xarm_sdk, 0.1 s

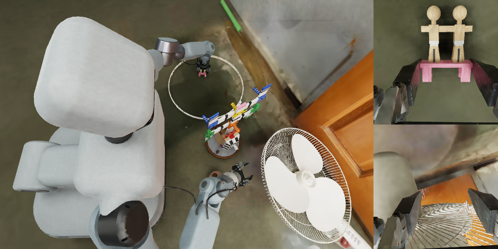R 461 -16 281, 70 36 -62, -26 93 24, 57. L 297 719 25, 2 15 -99, 99 -11 0, 55. Camera 159 -190 1290, 1 38 -93, 100 -3 0
right.set_servo_cartesian([461.2, -15.8, 280.7, 158.5, 48.2, 179.5])
right.set_gripper_position(476)
left.set_servo_cartesian([297.5, 718.6, 24.6, -179.9, -8.7, 83.4])
left.set_gripper_position(462)

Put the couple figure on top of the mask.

right.set_gripper_position(487)
left.set_servo_cartesian([296.8, 714.4, 64.4, -180.2, -8.7, 83.3])
left.set_gripper_position(124)
